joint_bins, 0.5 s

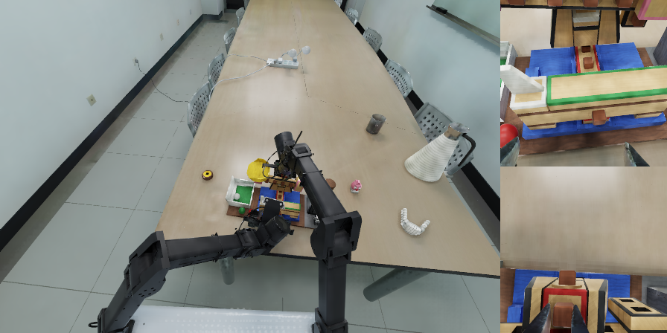R joints 15 120 119 -60 12 20, 504 -205 167, 49 -7 -87, -14 -99 0, 13. L joints -64 125 96 -10 -41 -26, 348 -153 107, 83 -23 -50, -28 -96 -4, 69. Camera -64 -69 820, 67 0 -74, 2 -100 2

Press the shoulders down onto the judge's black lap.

128 126 124 130 127 128 0 128 128 128 128 128 128 204
